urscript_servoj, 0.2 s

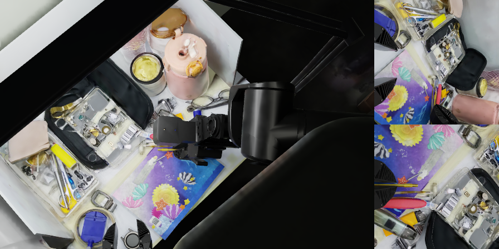R joints 5 -24 38 -110 1 61 16, 285 -83 49, 28 32 -91, 75 -66 0, 4. L joints 2 56 -72 -107 34 -6 30, 230 111 95, 65 -44 -62, -56 -83 0, 41. Camera 144 26 1007, 17 -16 -97, -68 -74 0
servoj([0.0908, -0.4256, 0.6631, -1.9220, 0.0229, 1.0721, 0.2835]) # right
rq_move(243) # right
servoj([0.0306, 0.9725, -1.2528, -1.8645, 0.5891, -0.0981, 0.5315]) # left
rq_move(143) # left

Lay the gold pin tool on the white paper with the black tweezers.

servoj([0.0903, -0.4252, 0.6625, -1.9256, 0.0218, 1.0722, 0.2844]) # right
rq_move(255) # right
rq_move(142) # left
